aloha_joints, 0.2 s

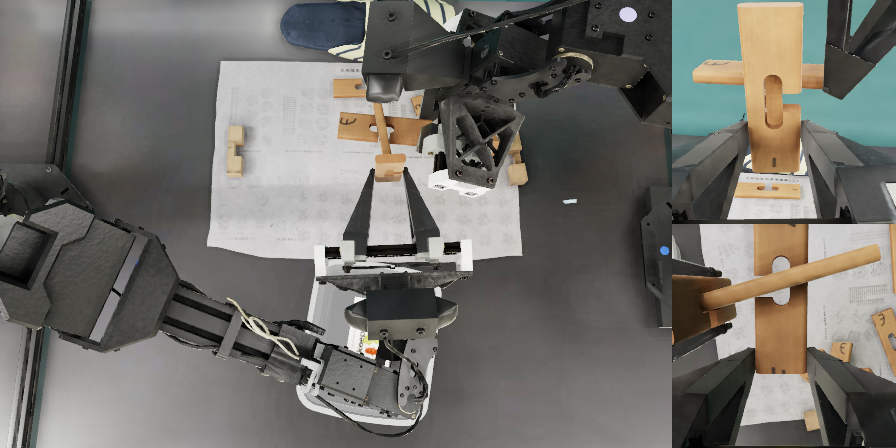R joints -12 -3 5 2 67 -7, 78 -56 245, 4 36 -93, 100 -9 1, 27. L joints -20 45 -21 86 113 -116, 31 -22 216, 99 6 11, 6 -100 4, 27. Camera -141 14 790, 22 3 -98, 3 -100 -2
[-0.343, 0.792, -0.373, 1.502, 1.980, -2.024, 0.45, -0.207, -0.054, 0.091, 0.040, 1.170, -0.122, 0.45]

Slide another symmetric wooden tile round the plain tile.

[-0.337, 0.775, -0.400, 1.433, 1.974, -1.995, 0.00, -0.207, -0.054, 0.091, 0.040, 1.170, -0.122, 0.00]
